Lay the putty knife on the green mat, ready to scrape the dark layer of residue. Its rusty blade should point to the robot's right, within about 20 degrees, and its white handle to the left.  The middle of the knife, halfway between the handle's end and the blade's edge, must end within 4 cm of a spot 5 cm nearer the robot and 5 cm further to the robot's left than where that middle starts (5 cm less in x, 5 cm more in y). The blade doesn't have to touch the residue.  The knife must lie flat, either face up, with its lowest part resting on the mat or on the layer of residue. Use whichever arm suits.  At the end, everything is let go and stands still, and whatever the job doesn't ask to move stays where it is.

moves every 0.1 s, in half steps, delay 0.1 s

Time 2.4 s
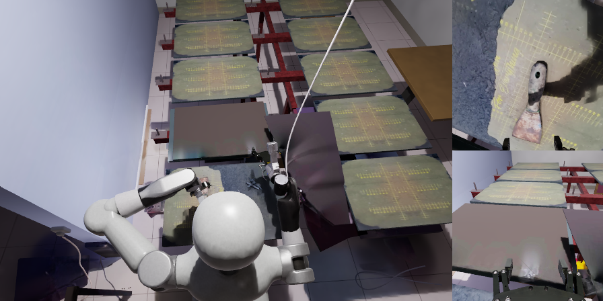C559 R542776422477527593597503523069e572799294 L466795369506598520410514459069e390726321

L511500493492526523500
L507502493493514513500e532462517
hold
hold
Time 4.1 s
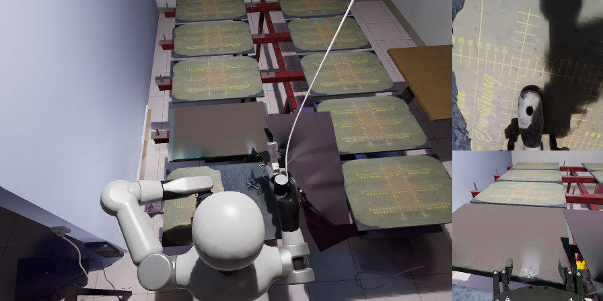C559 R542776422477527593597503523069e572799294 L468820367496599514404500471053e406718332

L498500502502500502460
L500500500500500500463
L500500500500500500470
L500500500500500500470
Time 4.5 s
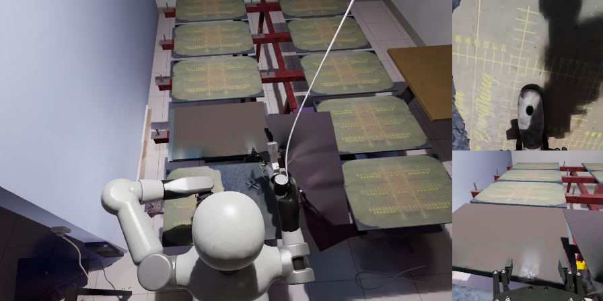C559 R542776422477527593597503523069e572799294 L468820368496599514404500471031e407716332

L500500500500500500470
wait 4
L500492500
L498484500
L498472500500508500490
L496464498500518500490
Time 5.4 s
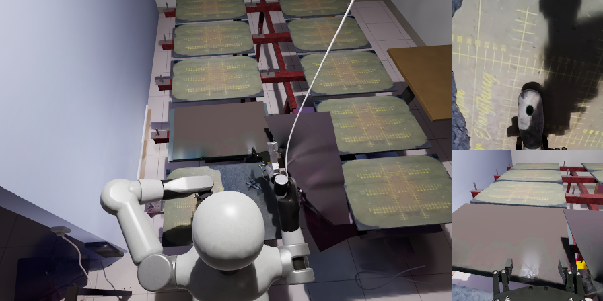C559 R542776422477527593597503523069e572799294 L468818367496599514404499472031e406715332

L490464497502530500490e486456481
L486468497502540500490e482456478
L478478496502550500490
L477490492502556500490
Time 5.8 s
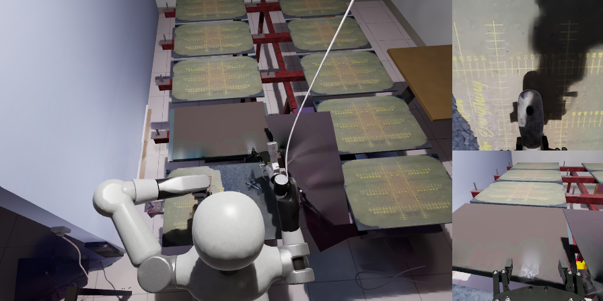C559 R542776422477527593597503523069e572799294 L466812366500599515400500499031e403709328

L473498489500562500490
L473498487500568500490
L471498487500570500490
L472498485498572500490
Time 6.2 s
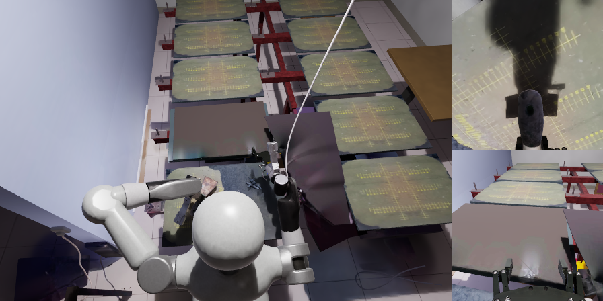C559 R542776422477527593597503523069e572799294 L461811364507599514412499548031e396708323

L472500485498570500490e459532472
L474500484498568498490e467520475
L476506482498564498490
L474508482498566500490
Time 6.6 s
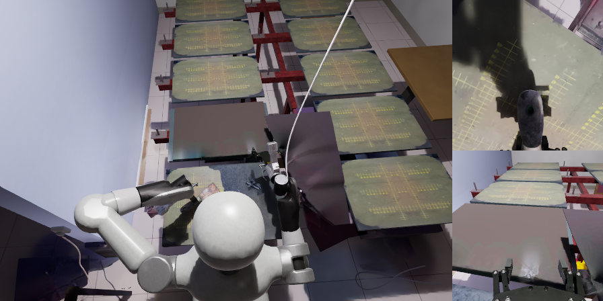C559 R542776422477527593597503523069e572799294 L457811362513599508447500585030e390712318

L477514486498560502490
L475518490500548502490
L483520494500534502490
L487522495500522502490
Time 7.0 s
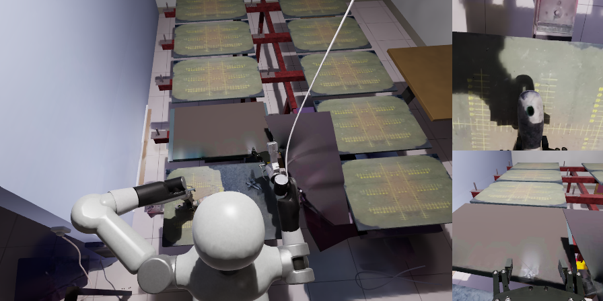C559 R542776422477527593597503523069e572799294 L452815359515599502485500599030e389709316

L496522498500512500490e490530501
L498522498e486540499
L504518496
L502512498
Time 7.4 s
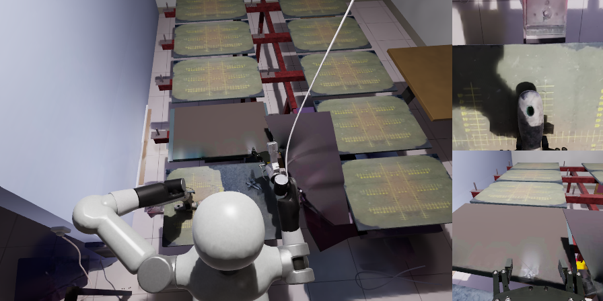C559 R542776422477527593597503523069e572799294 L451819358515599501493500600030e389712317

L500506502
hold
hold
hold
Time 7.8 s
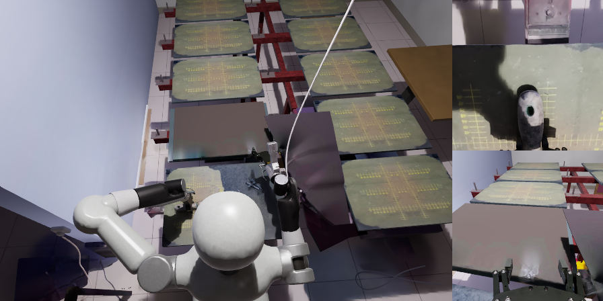C559 R542776422477527593597503523069e572799294 L451820358515599501492500600030e389713317

L502500500500500500515
L500500500500500500515
L500500500500500500513
hold
hold
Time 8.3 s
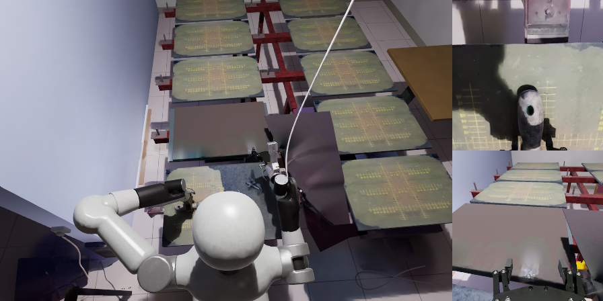C559 R542776422477527593597503523069e572799294 L452820358515599501492500600044e389713317

hold
hold
L500482500500500500514
L500462500500500500514
L500434502502500500519
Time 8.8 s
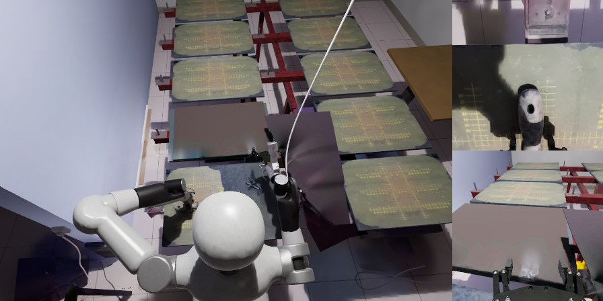C559 R542776422477527593597503523069e572799294 L451818358514599501493500600053e389712316

L500416502502500500512
L500408504502500500507
L500408504
L500426504e492478477
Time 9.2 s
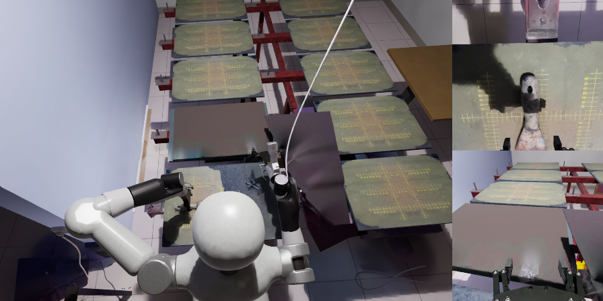C559 R542776422477527593597503523069e572799294 L451802358514599500493501600068e387705312

L500444504e492486483
L502472502
L500490502
hold
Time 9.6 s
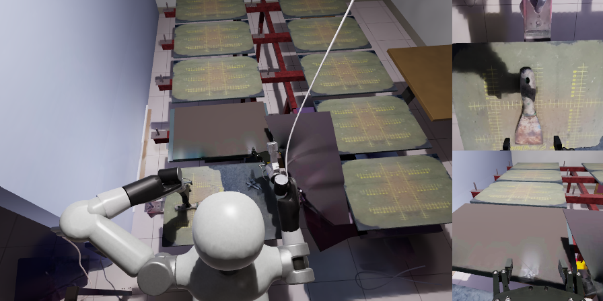C559 R542776422477527593597503523069e572799294 L452793359514599502493500600068e386702309

hold
hold
hold
hold
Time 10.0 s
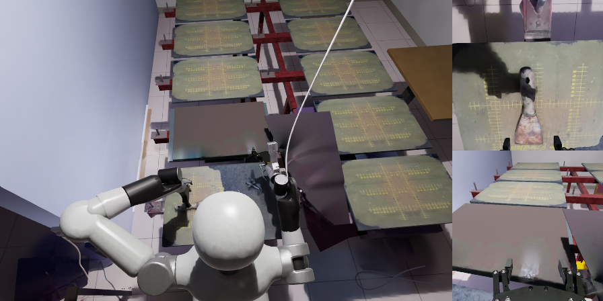C559 R542776422477527593597503523069e572799294 L452793358514599502493500600068e386702309

hold
hold
hold
hold
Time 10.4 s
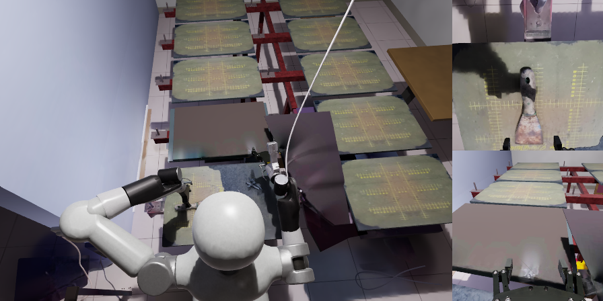C559 R542776422477527593597503523069e572799294 L451792358514599501493500600068e386702309

hold
hold
hold
hold
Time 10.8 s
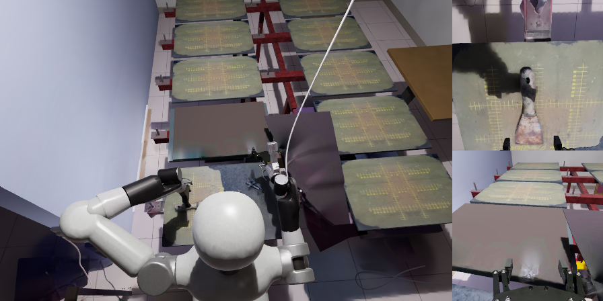C559 R542776422477527593597503523069e572799294 L451792358514599501493500600068e386702309

done
